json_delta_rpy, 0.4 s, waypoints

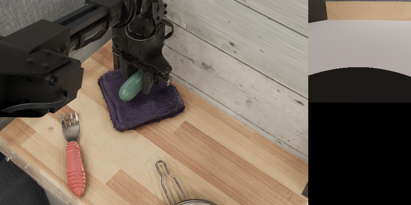R 375 122 43, -1 1 -100, 2 -100 -1, 24. Camera 37 -189 596, 46 39 -80, 65 -76 0

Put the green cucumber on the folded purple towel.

{"arm": {"position": {"x": 1.9, "y": 1.7, "z": -12.6}, "rotation": {"roll": 0.0, "pitch": -1.2, "yaw": 0.4}, "grip": 0.18}}
